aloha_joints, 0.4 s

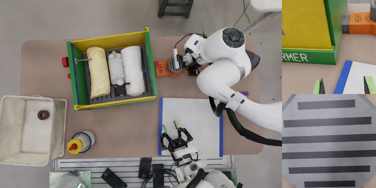R joints -32 39 53 -100 -27 125 -67, 635 -224 18, -2 17 -99, 99 13 0, 52. L joints -56 29 -25 -106 80 91 -134, 356 -122 96, 90 29 -34, 30 -95 -1, 50. Camera 451 -5 845, 6 1 -100, -2 -100 -1
[-0.979, 0.509, -0.440, -1.854, 1.396, 1.594, -2.341, 0.57, -0.555, 0.681, 0.920, -1.753, -0.468, 2.186, -1.163, 0.59]

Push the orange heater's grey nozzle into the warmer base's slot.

[-0.979, 0.509, -0.440, -1.854, 1.396, 1.594, -2.341, 0.57, -0.526, 0.691, 0.917, -1.739, -0.469, 2.184, -1.142, 0.13]
